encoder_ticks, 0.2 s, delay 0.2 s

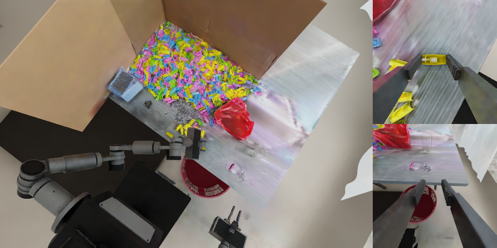R joints 65 -69 -68 -139 28 65 2, 317 -407 116, 79 -1 -61, 1 -100 3, 31. L joints -126 -119 139 -54 -13 69 5, 499 -92 30, 24 -42 -88, -87 -49 0, 44. Camera 391 -46 1232, 13 9 -99, 57 -82 0
2786,1268,1272,466,2366,2785,2071,31,615,694,3631,1431,1899,2838,2101,44

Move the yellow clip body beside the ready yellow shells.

2786,1268,1272,466,2366,2785,2071,30,614,701,3653,1454,1885,2808,2091,31
